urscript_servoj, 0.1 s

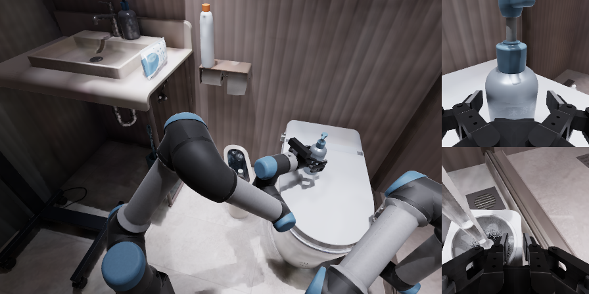R joints -215 -22 113 -224 -84 -8, 602 -578 124, 61 -30 -73, -42 -91 2, 21. L joints -235 -53 102 -215 -79 0, 585 -182 556, 70 -68 -24, -71 -71 -4, 85. Camera -196 -1 1234, 71 21 -67, 28 -96 0
servoj([-3.7524, -0.3791, 1.9762, -3.9099, -1.4688, -0.1465]) # right
rq_move(191) # right
servoj([-4.1063, -0.9287, 1.7873, -3.7531, -1.3825, -0.0025]) # left
rq_move(1) # left

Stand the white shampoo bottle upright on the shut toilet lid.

servoj([-3.7554, -0.4365, 2.0336, -3.9107, -1.4671, -0.1483]) # right
servoj([-4.1146, -0.9887, 1.8716, -3.7780, -1.3747, -0.0041]) # left
rq_move(0) # left
